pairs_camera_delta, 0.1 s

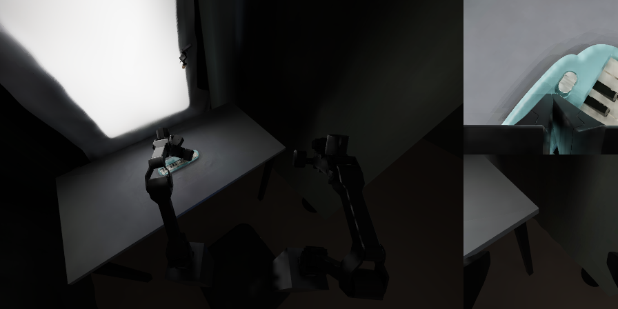R 325 6 733, 6 -21 98, 100 6 -5, 86. L -284 -8 1057, 21 10 97, 94 27 -23, 0. Camera 863, -1 -62 -78

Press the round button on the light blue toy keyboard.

R: position x=+0 y=+0 z=+0 | L: position x=+0 y=-7 z=-9 rotation rx=-0.1 ry=-0.3 rz=+0.2 grip=+40
